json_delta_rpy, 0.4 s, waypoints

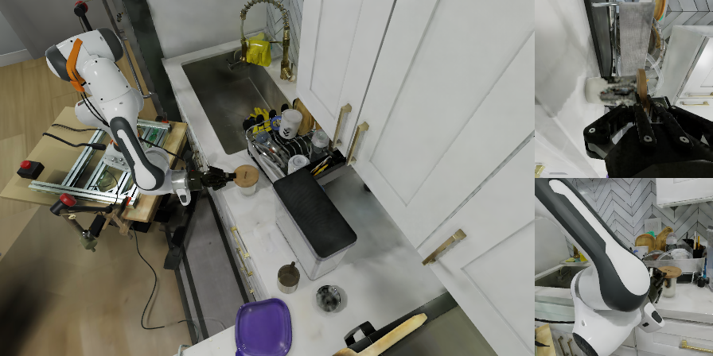R 546 -196 105, 96 27 0, 0 -1 100, 11. Camera 796 -838 1092, -10 55 -83, 98 18 -1

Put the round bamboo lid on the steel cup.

{"arm": {"position": {"x": -2.2, "y": 1.8, "z": 0.5}, "rotation": {"roll": -0.1, "pitch": 0.2, "yaw": 0.1}, "grip": 0.04}}
